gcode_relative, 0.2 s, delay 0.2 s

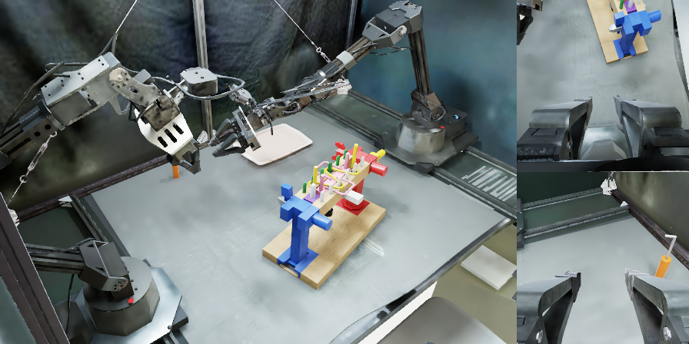R 209 114 147, 33 86 -40, 93 -38 -5, 40. L -13 297 307, -4 -47 -88, -100 9 0, 23. Camera -573 586 755, 63 -49 -60, -62 -79 0

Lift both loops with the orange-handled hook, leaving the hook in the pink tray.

T1 G91 G1 X15.1 Y1.9 Z-13.1 A1.6 B-1.0 C-1.7 S40.0
T2 G91 G1 X0.2 Y-0.1 Z-0.3 A0.0 B0.0 C0.0 S23.0
